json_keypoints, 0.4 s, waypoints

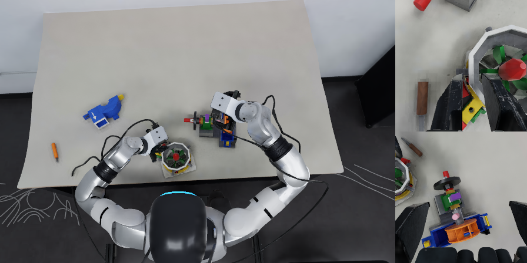R 353 -102 242, 43 52 -74, 89 -37 26, 81. L 291 78 75, 26 -58 -77, -91 -42 1, 17. Camera -10 -36 1051, 34 0 -94, -1 -100 -1
{"right": {"points": [301.3, -164.6, 330.4, 307.9, -83.6, 228.8, 397.7, -121.0, 254.6]}, "left": {"points": [259.8, 147.8, 167.1, 274.4, 70.1, 74.9, 308.3, 85.6, 74.7]}}

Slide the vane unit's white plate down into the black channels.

{"right": {"points": [301.4, -164.6, 330.4, 307.4, -83.5, 228.5, 398.2, -121.2, 254.6]}, "left": {"points": [264.2, 136.1, 153.4, 279.0, 58.6, 61.1, 313.0, 74.1, 61.1]}}
